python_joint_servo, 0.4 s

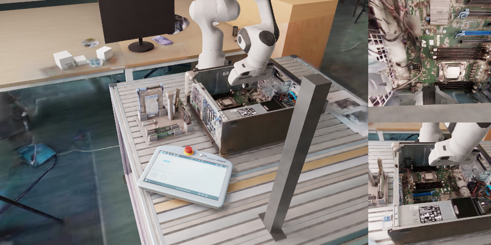R joints 23 7 19 -149 -3 136 50, 266 245 123, -27 -22 -94, 64 -77 0, 0. Camera 1487 402 812, -74 -28 -60, -36 93 0
arm.servo_j([0.398, 0.130, 0.329, -2.600, -0.045, 2.369, 0.865])
arm.gripper.move(0.000)

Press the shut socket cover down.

arm.servo_j([0.400, 0.174, 0.330, -2.528, -0.051, 2.307, 0.874])
